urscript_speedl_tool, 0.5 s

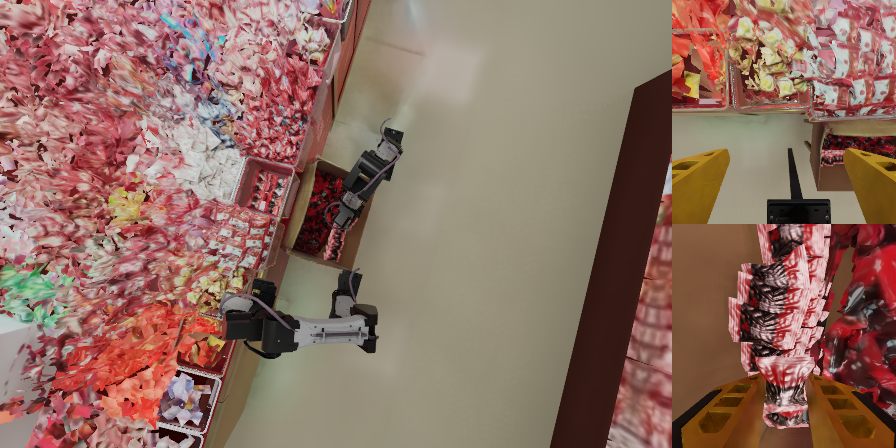R 65 1334 164, 2 100 3, -93 0 38, 31. L -243 876 -164, -46 87 15, 29 -1 96, 94. Camera 1182, 0 100 7, 100 0 0

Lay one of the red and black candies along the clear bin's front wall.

speedl(in_tool([0.015, 0.026, -0.171, 0.01, 0.17, 0.51]), a=5) # right
rq_move(177) # right
speedl(in_tool([0.000, 0.000, 0.000, 0.00, 0.00, 0.00]), a=5) # left
rq_move(0) # left
